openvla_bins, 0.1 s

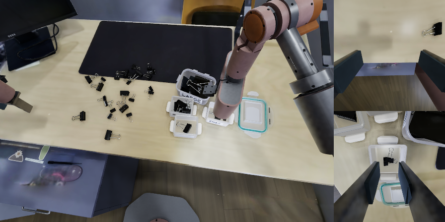R 160 -15 534, 7 40 92, 29 -89 36, 25. L -448 -14 520, 7 41 91, 99 10 -12, 78. Camera 569, -6 -40 -91

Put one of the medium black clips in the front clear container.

130 127 128 128 128 128 81 128 128 128 128 128 128 254
